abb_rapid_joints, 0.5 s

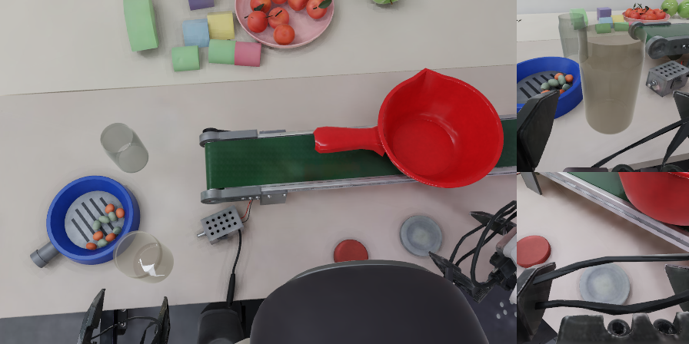R joints 43 -69 0 -5 49 -29 35, 168 -244 94, 66 55 -50, 64 -77 -1, 85. L joints 50 41 -16 4 -33 -63 -8, 111 225 91, 98 -17 -14, -18 -98 -1, 84. Camera 75 50 730, 32 -2 -95, -6 -100 0
T_ROB_R: MoveAbsJ [42.8,-69.4,-0.2,-5.3,49.1,-29.0,35.2], vmax, fine, tool0;
T_ROB_R: g_MoveTo 84.7;
T_ROB_L: MoveAbsJ [49.6,40.9,-15.5,3.8,-32.6,-63.2,-8.2], vmax, fine, tool0;
T_ROB_L: g_MoveTo 84.2;

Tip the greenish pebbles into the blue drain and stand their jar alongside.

Stop;
